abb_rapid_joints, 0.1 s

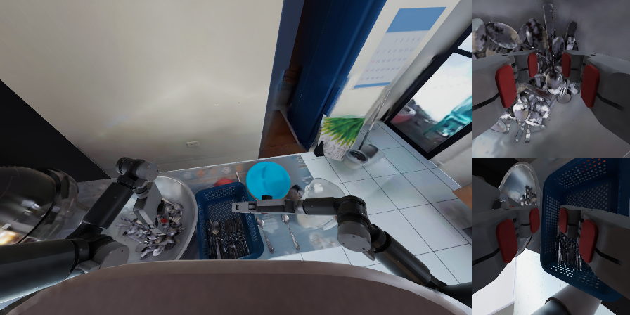R joints -96 84 -145 121 13 -64 -133, 351 -6 256, 24 73 -64, 19 -69 -70, 37. L joints -110 -102 105 -72 1 105 64, 320 361 94, -19 -3 -98, -98 -9 19, 45. Torso joints 271. Base. Head 0 50. Camera 78 0 936, 63 0 -77, 0 -100 0
T_ROB_R: MoveAbsJ [-95.9,84.1,-144.6,120.7,13.1,-64.5,-132.5], vmax, fine, tool0;
T_ROB_R: g_MoveTo 36.8;
T_ROB_L: MoveAbsJ [-110.0,-102.0,105.3,-72.0,0.7,104.5,63.8], vmax, fine, tool0;
T_ROB_L: g_MoveTo 44.8;
Set_torso [271.0];
Set_base [0.0,0.0,0.0];
Set_head [0.0,50.3];

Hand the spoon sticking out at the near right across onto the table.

T_ROB_R: g_MoveTo 34.4;
T_ROB_L: MoveAbsJ [-110.3,-102.1,105.3,-70.9,0.5,104.1,63.6], vmax, fine, tool0;
T_ROB_L: g_MoveTo 45.1;
